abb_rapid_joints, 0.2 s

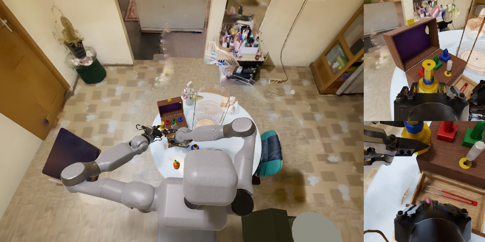R joints -145 -79 92 97 141 -26 40, 435 128 30, 21 27 -94, 64 -76 -7, 13. L joints -18 -12 71 -123 -88 19 -20, 505 199 131, 70 -35 -62, -45 -89 -1, 43. Camera -93 43 1331, 48 2 -88, 5 -100 0
T_ROB_R: MoveAbsJ [-144.7,-79.1,91.9,97.1,140.9,-26.3,40.3], vmax, fine, tool0;
T_ROB_R: g_MoveTo 12.9;
T_ROB_L: MoveAbsJ [-17.6,-11.7,70.6,-123.3,-88.3,18.9,-20.2], vmax, fine, tool0;
T_ROB_L: g_MoveTo 43.2;

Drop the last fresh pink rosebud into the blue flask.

T_ROB_R: g_MoveTo 9.2;
T_ROB_L: g_MoveTo 0.0;
